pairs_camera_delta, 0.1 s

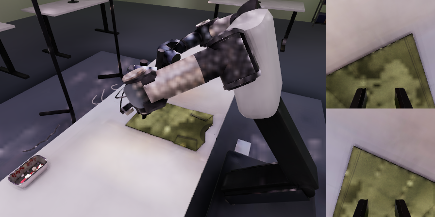R -14 -91 1207, -15 75 64, 99 15 6, 31. L -110 34 1048, -8 75 66, -63 -55 55, 32. Camera 755, 0 -79 -61

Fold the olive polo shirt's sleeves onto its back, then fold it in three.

R: position x=-12 y=-1 z=+6 rotation rx=-0.4 ry=+2.1 rz=+2.9 grip=+1 | L: position x=-13 y=-4 z=+8 rotation rx=+1.0 ry=-3.2 rz=-2.4 grip=+1
